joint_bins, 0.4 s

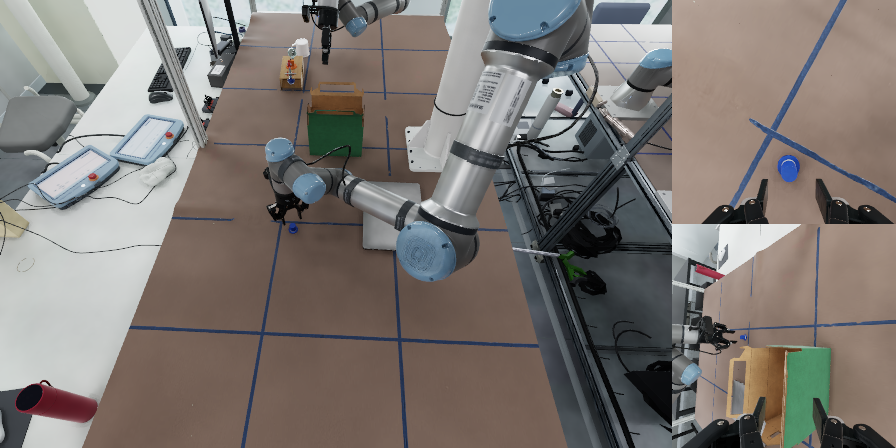R joints 52 -68 107 -45 137 84, 468 -157 299, 7 66 -75, 1 -75 -66, 55. L joints -53 -110 -88 -105 -125 14, 558 420 67, 0 0 -100, -89 -46 0, 55. Camera 378 1109 1013, 2 -58 -82, -100 -4 -1

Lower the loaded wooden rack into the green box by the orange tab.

144 134 105 86 123 74 159 128 128 128 128 128 128 159
